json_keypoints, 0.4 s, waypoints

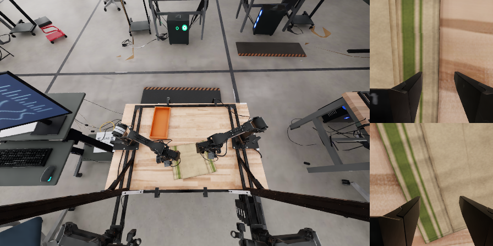R -100 -157 81, -13 17 -98, 0 99 17, 45. L -153 117 36, -21 -18 -96, -17 97 -15, 37. Camera -288 -9 1029, 42 1 -91, -1 -100 -2
{"right": {"points": [-84.2, -177.6, 198.0, -99.7, -189.7, 75.2, -99.9, -125.2, 86.3]}, "left": {"points": [-127.6, 139.5, 151.6, -157.8, 144.9, 32.2, -148.2, 89.8, 40.7]}}

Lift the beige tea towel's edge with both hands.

{"right": {"points": [-104.9, -148.3, 164.5, -111.2, -183.9, 46.3, -127.9, -126.9, 45.0]}, "left": {"points": [-131.4, 133.6, 150.6, -161.5, 137.0, 31.2, -150.9, 83.1, 39.9]}}
